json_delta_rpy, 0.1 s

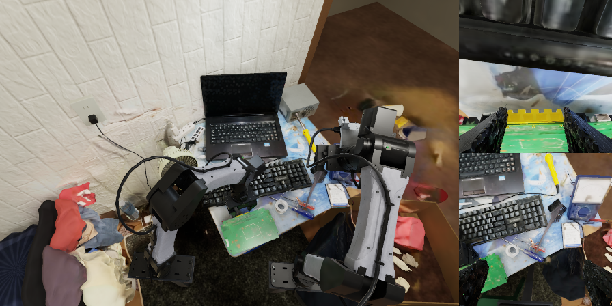R 267 -267 310, 46 3 -89, 2 -100 -3, 94. L 201 -24 31, -25 -11 -96, 39 -92 0, 56. Camera -103 9 898, 54 3 -84, 6 -100 1

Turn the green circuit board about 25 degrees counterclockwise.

{"left": {"grip": 0.55}}
